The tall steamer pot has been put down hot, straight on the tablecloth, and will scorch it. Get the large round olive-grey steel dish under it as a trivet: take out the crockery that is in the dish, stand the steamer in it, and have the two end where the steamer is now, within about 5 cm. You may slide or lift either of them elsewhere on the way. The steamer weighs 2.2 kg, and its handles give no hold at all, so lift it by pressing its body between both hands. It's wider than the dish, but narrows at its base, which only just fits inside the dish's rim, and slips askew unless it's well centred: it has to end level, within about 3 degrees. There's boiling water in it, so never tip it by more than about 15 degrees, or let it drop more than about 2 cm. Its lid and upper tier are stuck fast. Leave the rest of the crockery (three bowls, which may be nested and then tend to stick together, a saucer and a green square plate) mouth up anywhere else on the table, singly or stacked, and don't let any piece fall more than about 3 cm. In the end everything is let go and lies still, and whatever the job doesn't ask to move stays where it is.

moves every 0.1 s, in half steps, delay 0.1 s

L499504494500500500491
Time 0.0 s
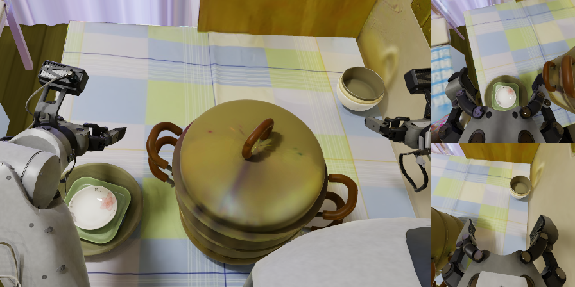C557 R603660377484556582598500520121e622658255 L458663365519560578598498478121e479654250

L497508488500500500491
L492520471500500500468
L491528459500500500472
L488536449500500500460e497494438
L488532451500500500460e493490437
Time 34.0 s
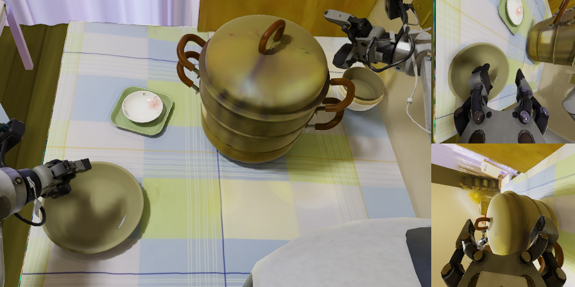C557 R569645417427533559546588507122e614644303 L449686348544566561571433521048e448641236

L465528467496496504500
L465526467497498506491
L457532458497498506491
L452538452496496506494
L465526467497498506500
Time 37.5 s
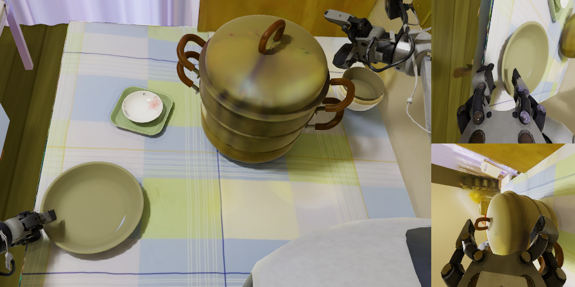C557 R569645417427533559546588507122e614644303 L434709335536573559576441526036e449640232

L507506509500500500464
L506502504500500500464
L504500502500500498477
L504500502
L504500502
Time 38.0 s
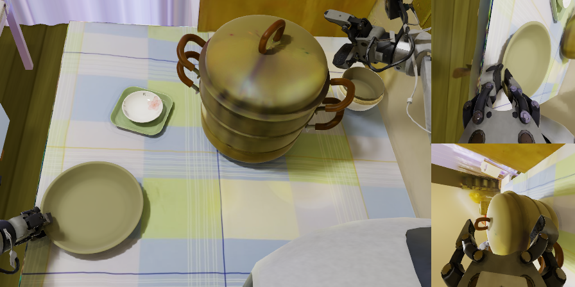C557 R569645417427533559546588507122e614644303 L434710336536573559576441527002e449640233

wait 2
L502492500
L502484500
L498480500
L496480500
L496488500
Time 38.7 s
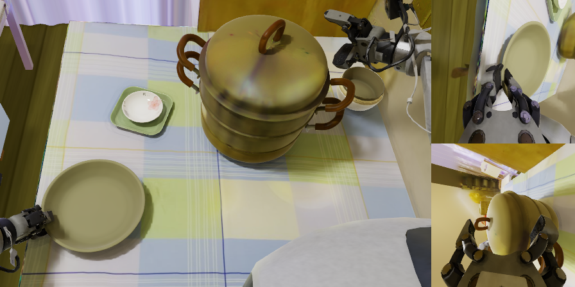C557 R569645417427533559546588507122e614644303 L435707336537572558576440526002e449640233

L498494502
hold
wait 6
L510498501
L522500502500502502498
L548500504500508500498
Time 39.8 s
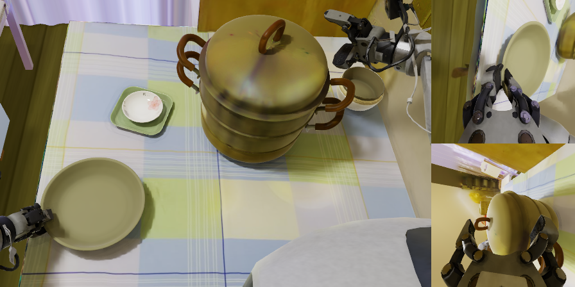C557 R569645417427533559546588507122e614644303 L436706336536573559576441526002e449640232

L568500506500510500498
L552502504500508500498
L554502507500508498498
L564500507500508500498
L580498509500512500498
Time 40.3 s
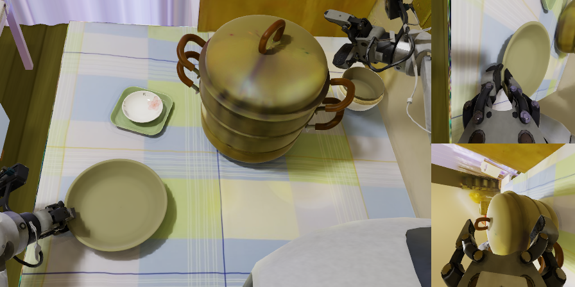C557 R569645417427533559546588507122e614644303 L450706338540573556578441521002e452641231

L552500506500508498498
L550502504500506498498
L562500507500506500498
L580498509502510500498
L552498506502508498498
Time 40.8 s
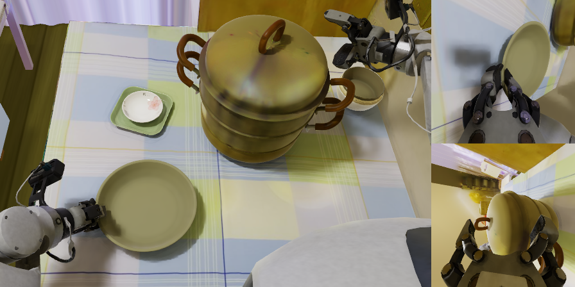C557 R569645417427533559546588507122e614644303 L466706339544573553579441515002e456644231

L550500506500506498498e524514504
L562502507500506500498e530516505
L582498509500508498498
L552498506
L552498506
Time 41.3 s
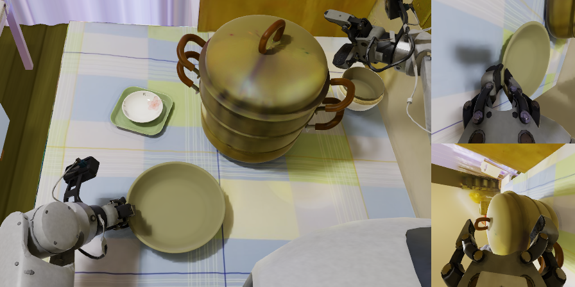C557 R569645417427533559546588507122e614644303 L479706340547573550580441511002e461646232

L564502505502504500498
L584500505502508498498
L550500504
L550498506
L558500507500504500498
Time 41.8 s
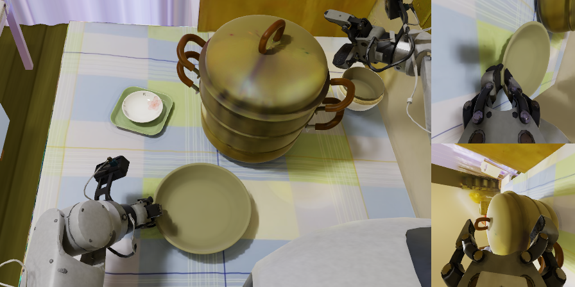C557 R569645417427533559546588507122e614644303 L492707341547573549580441510002e465648232

L570498504500506498498
L550498504
L540500503
L536502505502502500498
L532502505
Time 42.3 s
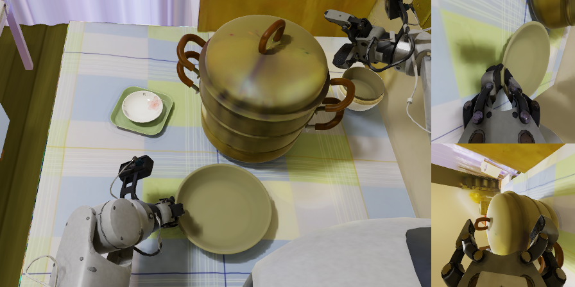C557 R569645417427533559546588507122e614644303 L504708341549573548581441508002e468650233

L526500504500504498498
L522500502
L518502502e516504501
L512508501
L508510501
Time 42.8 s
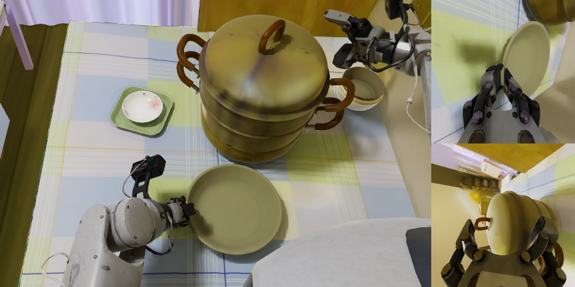C557 R569645417427533559546588507122e614644303 L508708342550573547580440506002e471651234

L504512502
L506510503
L504506500500500500528
L504502500502500500528
L504502500500500500522
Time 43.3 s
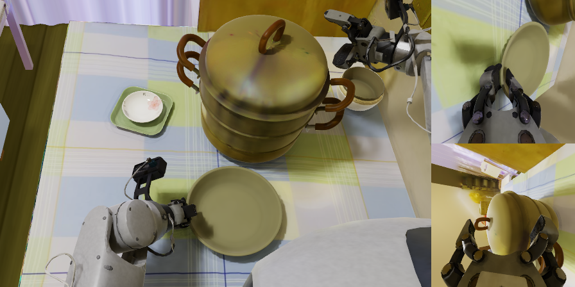C557 R569645417427533559546588507122e614644303 L508709342550572548580441506023e472651234

L504502498500500500506
L502502498
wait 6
L494492496
L489482489
L473458482
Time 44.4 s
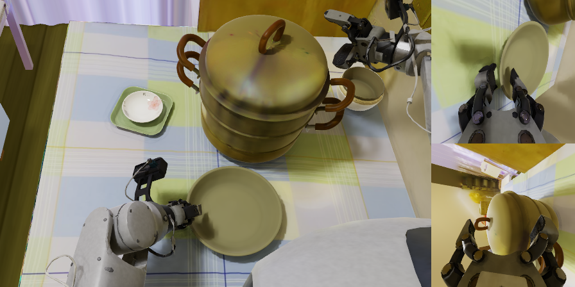C557 R569645417427533559546588507122e614644303 L508708341550572548580440506028e471651234

L462440477
L472424520503496494515
L487418561505494488515
L496412590509494487521
L500416594507494487515
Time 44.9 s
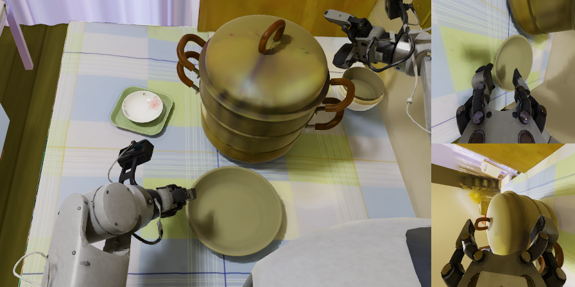C557 R569645417427533559546588507122e614644303 L504690348554568550576435507045e469650238

L502420595505494486521
L502418595507492487515
L502418595507492487521
L502418595507494487515
L502418595507494487520
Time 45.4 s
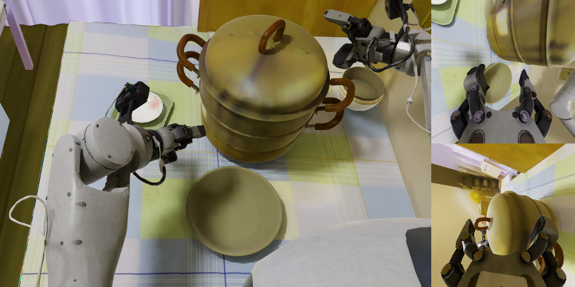C557 R569645417427533559546588507122e614644303 L505671371558559557567426508074e470651259

L502418593505492486514
L504418593505492486521e495476586
L504416593507494487515e495470584
L502420593507494487521
L502418591505494486514
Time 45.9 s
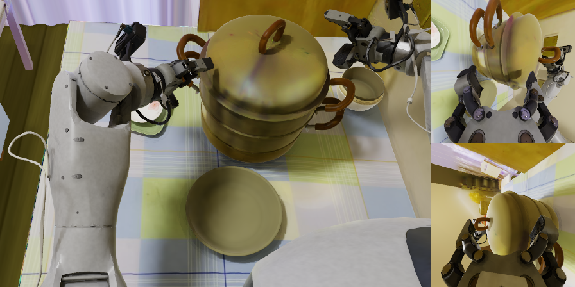C557 R569645417427533559546588507122e614644303 L506651394561549563557418509102e471647279

L506440569505496490517
L506462547505496492511
L508480529501498494508
L506484523
L504484520502498496500
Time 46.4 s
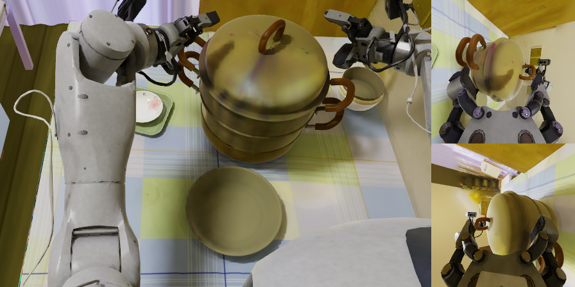C557 R569645417427533559546588507122e614644303 L508642405562544565552415508118e473642290

L505488516
L501494508
L502498504
L506504504
L510506505
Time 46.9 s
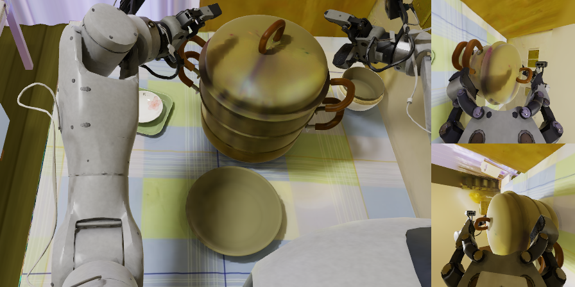C557 R569645417427533559546588507122e614644303 L509642408562542566550414508118e474641292

L512508503
L508504503
hold
hold
hold
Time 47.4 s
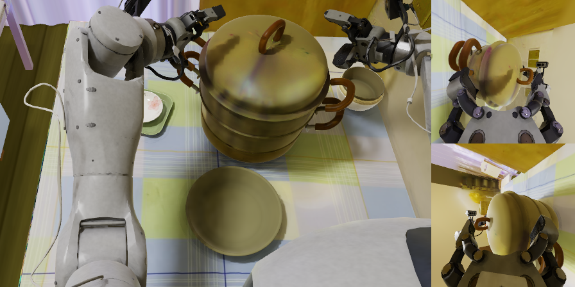C557 R569645417427533559546588507122e614644303 L510643408562542566550414508118e476641292

hold
R498502500 L504506500
R496506500 L508512503
R492510501 L516524501
R488516501 L520532502
R486520501 L522532502
R486520501 L522528502
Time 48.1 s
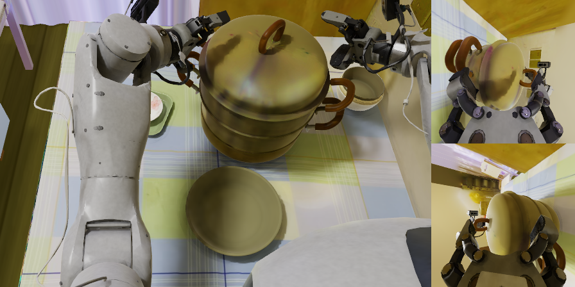C557 R567647418427533559546589508122e613644303 L514648409562542566550414508118e477642291

R490516499 L518522502
R492512499 L514518499
R488506499 L512508499
R482502494498498500500 L516500499
R481500492498496500500 L520496498498502498500
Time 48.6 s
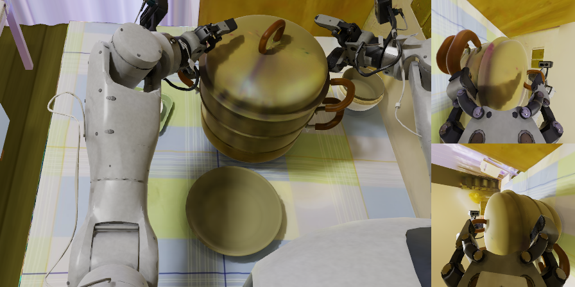C557 R564649417426533559546589507122e612644303 L517651410561542567551414508118e479642291

R481498490500494502500 L527496494500506496500
R481492492 L527490492500508496500
R479486492500494504500 L529484492500506496500
R475480492502494504500 L531478493501506494500
R473474492502494504500 L533474495503508494500
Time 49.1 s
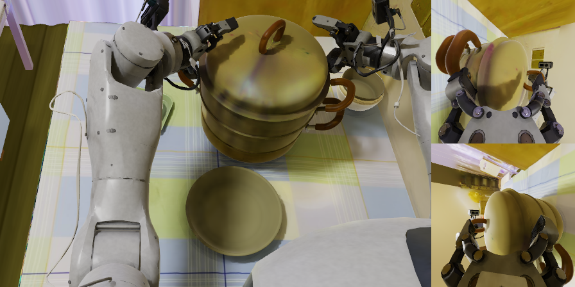C557 R564649417426534558546589507122e612644303 L517651410561543566550414509121e480642291

R471470491504494504500 L535468495504508494500
R467464489505492506500 L537462495507508493500
R467458489505492506500 L535456495506508495500
R467458489503492506500 L535454495504508494500
R467446491503492506500 L535444495504508494500
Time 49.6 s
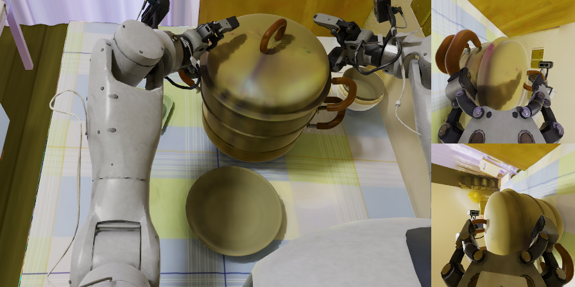C557 R564647417427534559546588506122e612644304 L518649409562543566550414509121e480642292

R467436489505492506500 L535434495506508495500
R467430489505492506500 L535428495506510495500
R467432487504490504500 L535430493506510495500
R465444489504490504500 L535442493506508495500
R465452489506492504500 L535452493506508495500
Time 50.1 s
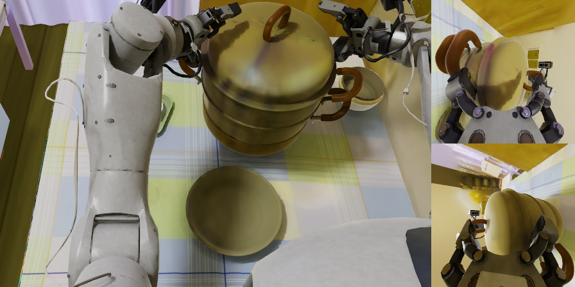C557 R565638418426534558546589506122e612642305 L518640410562542566550414509121e479640294

R465466487504492504500 L533464493504510496500
R465472487503490506500 L533468491504510496500
R465474487503490506500 L533472493504508494500
R467474487503492506500 L533474493504508494500
R467474487503492506500 L533474493504508494500
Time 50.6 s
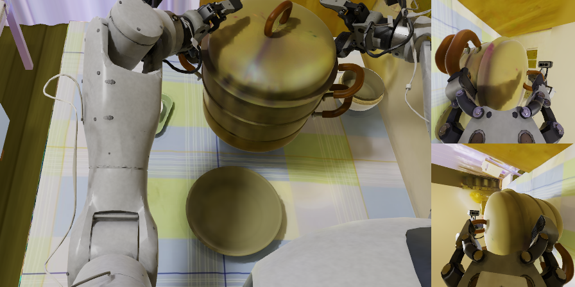C557 R564637418427534559546588506122e612642305 L518639410562542566550414508121e479640294

R467474487503492506500 L533474493504508494500
R467474487503492506500 L533474493504508494500
R465474487503492506500 L533474493504508494500
R466476481503492506500 L531474487504508496500
R466476477504492504500 L530476482504506496500
R463476465504492504500 L527476470504506496500
R460478454504492504500 L524478460504508494500
R457480440503492506500 L521480448504508494500
R456482432503490506500 L517480439503508494500
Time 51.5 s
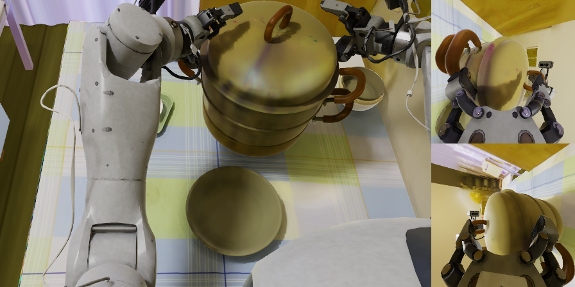C557 R564637412427534560546588506122e612646301 L517639403561542567550414508121e478643289

R454482426503490506500 L516478435502508496500
R456482426502490504500 L516478435504508496500
R456482426502490504500 L516480435504508494500
R456480428503490506500 L516482435503508494500
R456482426503492506500 L514482435503508494500
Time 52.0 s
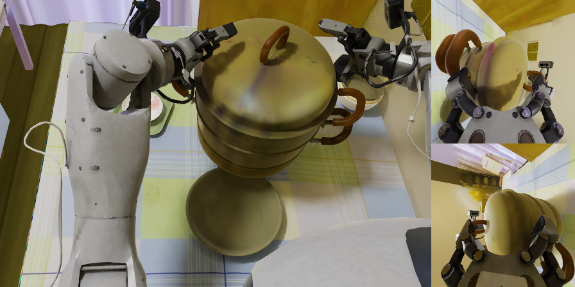C557 R561637398427534559546588507122e612652291 L514639389562543566550414509121e475648278

R456482426502492504500 L514480433504508494500e478512452
R458482426502490504500e506516456 L514482433502508496500e474510452
R458482426503490506500e508516457 L516484433502508496500
R460484424503490506500 L516484433502508496500
R460484424501490506500 L514484433503508494500
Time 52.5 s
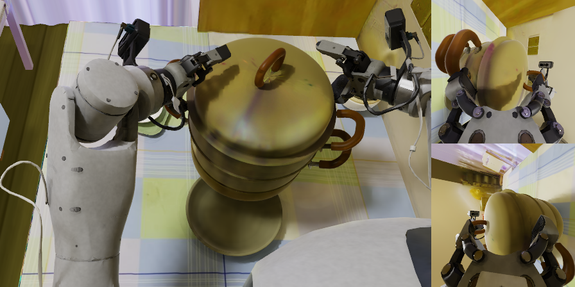C557 R558637384427534559546588507122e613656279 L511639375561543566550414509121e471651266

R460482424502490504500 L514482433504508494500
R460482424502490504500 L516482433504508496500e479500446
R460482424501492506500 L516482433502508496500e475498446
R462484424501492506500 L514484433502508496500
R465484445501490506500 L518484455503508494500
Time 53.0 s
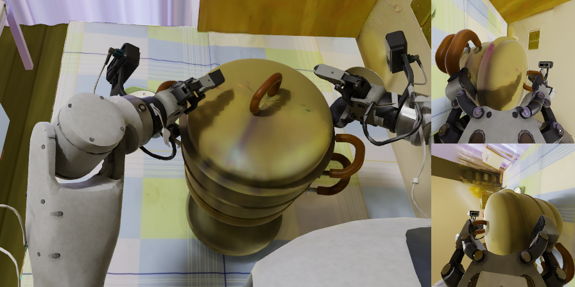C557 R555637370427534559546588506122e613659268 L508639362561543567550414509121e467652253

R466482451501490506500 L520484460503508494500
R468480449501492506500 L520482458502508496500
R468480449503492506500 L520482456502508496500e485494467
R469482461503490506500 L523484468503508494500e482492476
R469482465502490504500 L522484472502508496500
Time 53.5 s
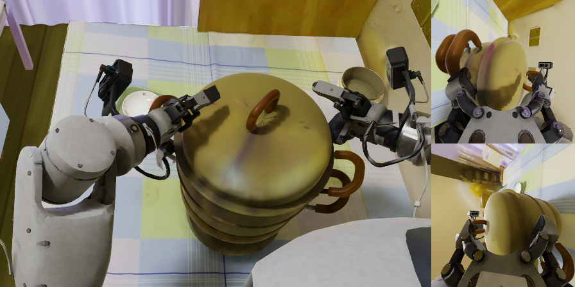C557 R554638363427534559546588507122e613659261 L507639355561543567550414509121e466651245

R469480463502490504500 L522484472502510496500
R471480463501490506500 L522482472504510494500
R473482466501492506500 L524482474503508494500
R473482468501492506500 L524482476503508494500
R472480474503492506500 L524482480503508494500
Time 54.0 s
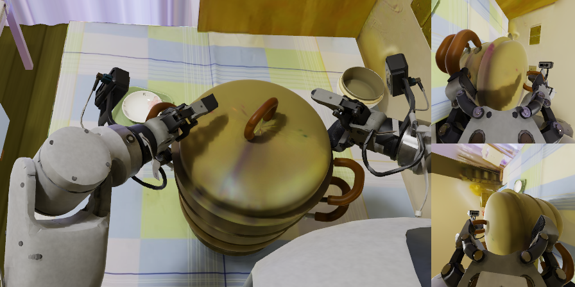C557 R553638359427534559547588506122e613659258 L506640351561543566550414509121e465650241

R472480474501490506500 L524482480503508494500e491496489
R472480472501490506500 L526480478503508494500e491494487
R472480474501490506500 L526482480502508496500
R474480478503492506500 L525482484504508496500
R474480480503492506500 L527482486504510494500
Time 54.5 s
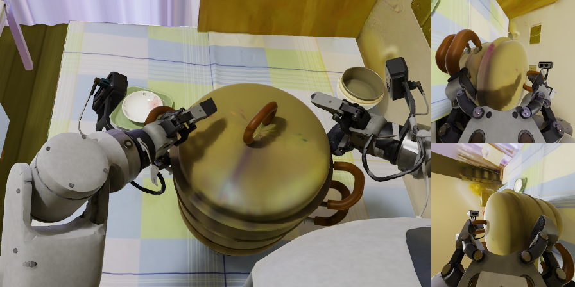C557 R553638358427534559546588506122e613659256 L506640350561543567550414509121e464649239

R474480480501490506500 L527482488503510494500
R473480482501490506500 L527482488503508494500
R473480482501490506500 L527482488503508494500
R475480482503492506500 L527482488503508494500
R475480482503492506500 L527482488503508494500
R475480482501490506500 L527482488503508494500
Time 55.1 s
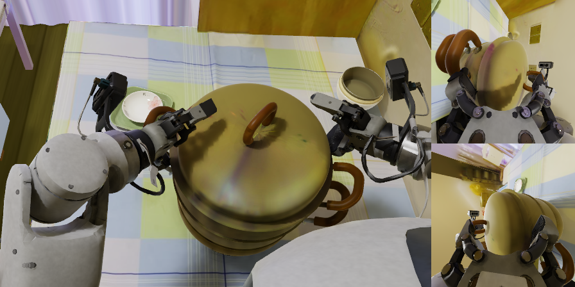C557 R553638357427534559546588506122e613659256 L506640350561543566550414509121e464649238

R475478482501490506500 L527482488503508494500
R475478482501490506500 L527482488503508494500
R475480482501492506500 L527482488503508494500
R475480482501492506500 L527480488504508494500
R475484482501492506500 L529486488503508494500
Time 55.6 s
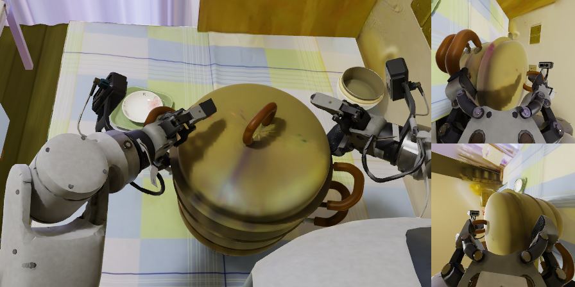C557 R553638357427534559546588506122e613659256 L505640350561543567550414509121e464649238

R478490480501490506500 L529490486503510494500
R475494482499490506500 L529494486501510494500
R475496482497492506500 L529498488499508494500
R477490482499492506500 L529492488501508494500
R475492484499492506500 L529494490501508494500
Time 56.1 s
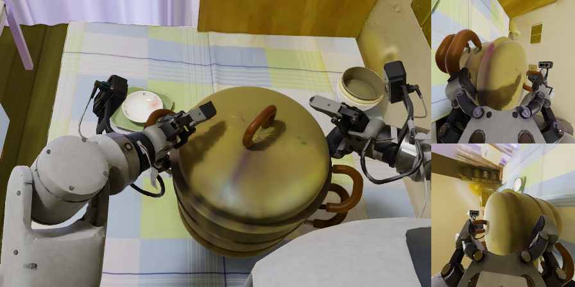C557 R553640357427535558547588505122e613659255 L506641349561543566550414510121e464649238

R475494484499492506500 L529496490501508494500
R475490484499490506500 L529494490501508494500
R475488484501490506500 L527490490501508494500
R477490484502492504500 L525490490500508496500
R477488484499492506500 L527490488500508496500
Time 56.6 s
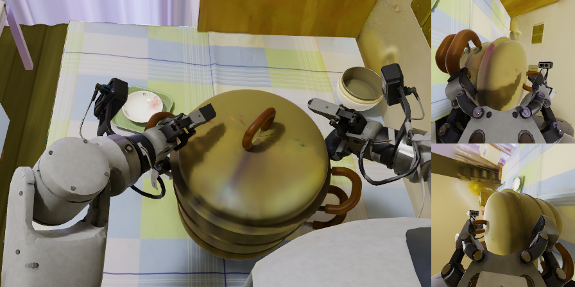C557 R553642357427536558547588505122e613659254 L506643349561544566550414511121e464649237

R477486484499492506500 L527488490503508494500
R477484484499492506500 L525486490503508494500
R477484484501492506500 L525486490503508494500
R477484484501492506500 L525488488501508494500
R477484484501492506500 L525488488501508494500
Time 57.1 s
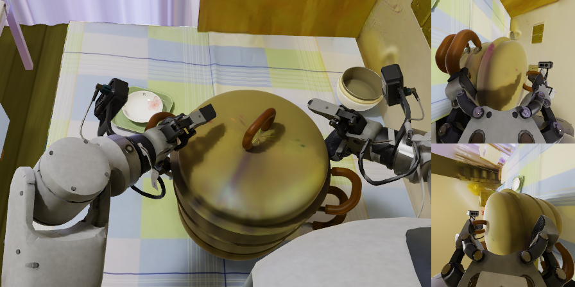C557 R553642357427536558547588504122e613659254 L506643349561544566550414511121e464649237

R477484484501492506500 L525488490501508494500
R477484484501492506500 L525488490501508494500
R481488486500494504500 L523490490500506496500
R485492489500494504500 L519492492500506496500
R494494496502498502500 L508496495500504498500
R506494501502500500500 L496498498500502500500
R518486502 L484488495
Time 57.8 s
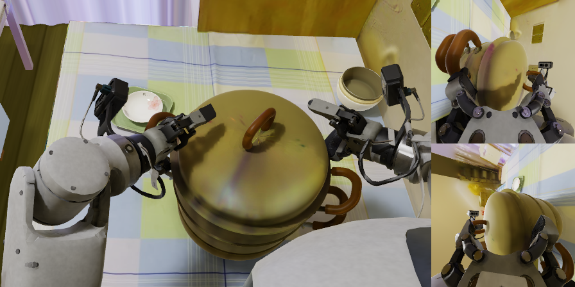C557 R553642357427536558547588505122e614659255 L506643349562544565550414511121e463649237

R528480504 L472482494
R540470507 L460472495502498500500
R544462506504500500500 L458464494504498500500
R545458508506500501500 L456460494
R545460508 L457460492504500502500e460480499
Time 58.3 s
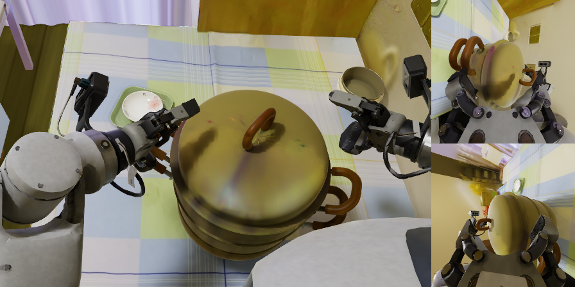C557 R562635358426534558546589506122e617659258 L497637347562543565549413510121e460648238

R528474506 L472474496e468484495
R512488503e516498503 L488494499
R500498498e510498497
hold
hold
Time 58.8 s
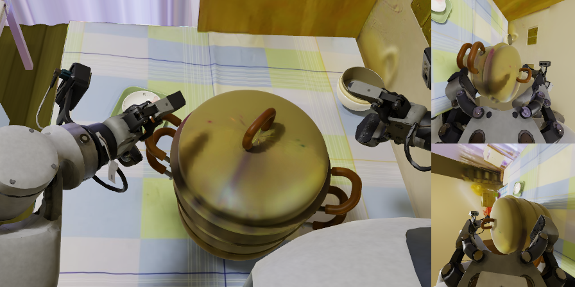C557 R565631359426534558546589507122e620659261 L494633347562542566550414508121e456646238

hold
hold
hold
hold
hold
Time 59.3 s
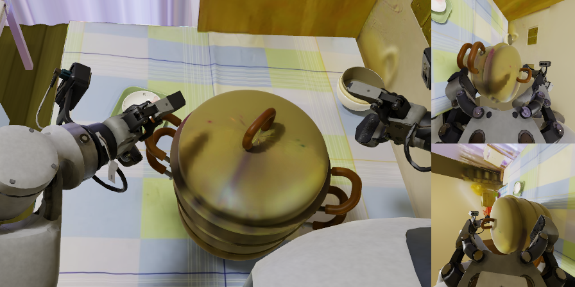C557 R565631359426534558546588507122e620659261 L494633347562542566550414508121e456646238

hold
hold
hold
hold
hold
